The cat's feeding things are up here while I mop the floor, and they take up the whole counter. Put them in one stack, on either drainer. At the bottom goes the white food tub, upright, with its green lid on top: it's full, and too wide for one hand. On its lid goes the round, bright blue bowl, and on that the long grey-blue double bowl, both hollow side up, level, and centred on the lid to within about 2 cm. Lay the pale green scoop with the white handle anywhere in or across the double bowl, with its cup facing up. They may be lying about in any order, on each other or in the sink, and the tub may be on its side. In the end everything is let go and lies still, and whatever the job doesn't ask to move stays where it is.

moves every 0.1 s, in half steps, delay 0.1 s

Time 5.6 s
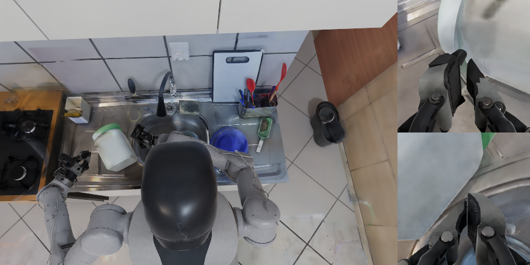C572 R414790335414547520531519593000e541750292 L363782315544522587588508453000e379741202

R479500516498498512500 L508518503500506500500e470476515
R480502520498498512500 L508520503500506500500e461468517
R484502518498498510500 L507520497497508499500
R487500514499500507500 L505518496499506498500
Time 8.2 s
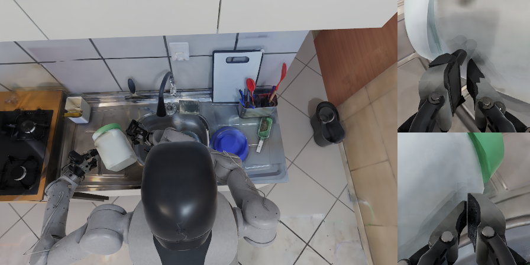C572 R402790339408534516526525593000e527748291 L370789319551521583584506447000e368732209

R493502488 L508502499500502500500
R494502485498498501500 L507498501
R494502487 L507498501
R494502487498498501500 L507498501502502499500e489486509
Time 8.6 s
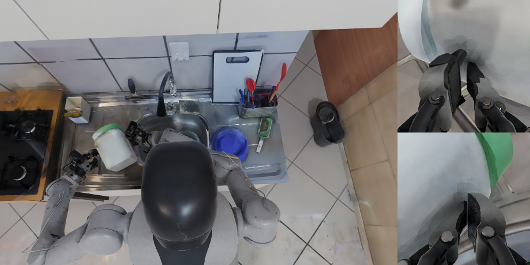C572 R401789338407533516525525594000e527748290 L372789319552521583584506446000e367730210

R493500483498496501500 L510496502e487486510
R489498481 L512498502
R489498481 L512496502
R489498481 L512496502
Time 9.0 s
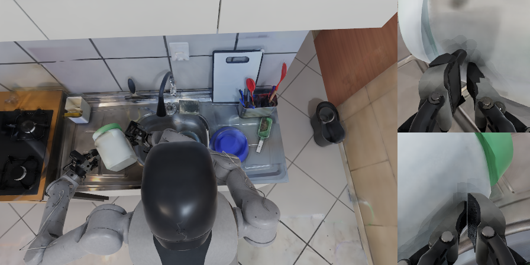C572 R401789338407533516525525594000e527748290 L372789319551521583584506446000e365728211

R489498481 L512496502
R489498481 L512496502
R489498481 L512496502
R489498481 L512496502
R489498481 L512496502
R489498481 L512496502
R489498481 L512496502
R483492470499492503500 L515492504501504497500
R474484459498490505500 L520488506503504497500
R468480451499488507500 L525484507505506496500
R462476442499486507500 L528480510505506496500
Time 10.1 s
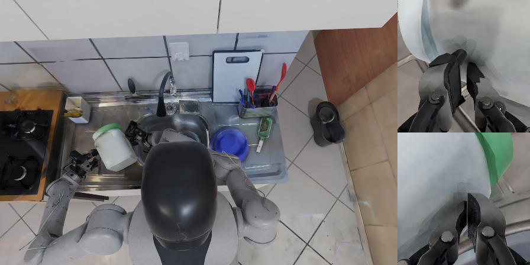C572 R401789338407533516525525594000e526748290 L372789319551521583584506446000e365728211

R463468444499486507500 L526474510507506495500
R463462444500486509500 L527468512507506495500
R462454447500488509500 L525458513507508495500e488480507
R461446449500490509500 L524450516507508495500e484474509
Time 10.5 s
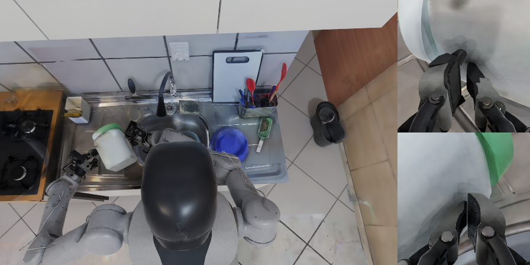C572 R401789338407533516525525594000e526748290 L371788319551522583584507447000e365728211

R461440451500492509500 L524448516507510495500
R460440452500492509500 L524452516506512493500
R460440452500492509500 L522452516506512493500
R500500500500500500500 L500500500500500500500
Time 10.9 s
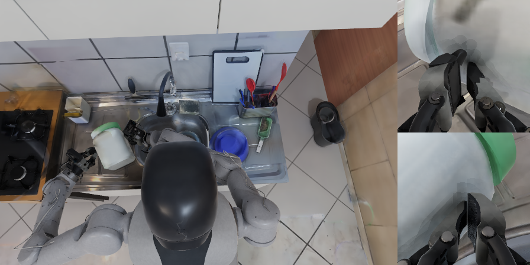C572 R400786338407534518527525593000e527748291 L370784320552521583584507446000e363724212

R500500500500500500500 L500500500500500500500
R502514495 L512512493
R499508492 L508504499
R499510494 L506504499
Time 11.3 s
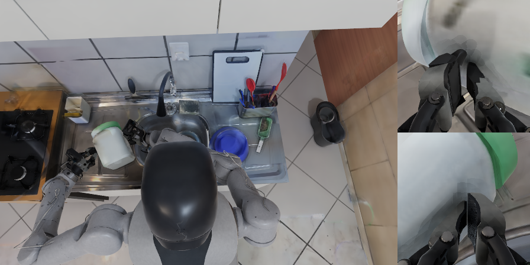C572 R400785338407533518527525593000e527748291 L370784320552521583584506445000e363724212

R499508492 L506502499
R499506492 L506502498
R499506492 L506502498
R499506492 L504502500
R499504494 L504500500
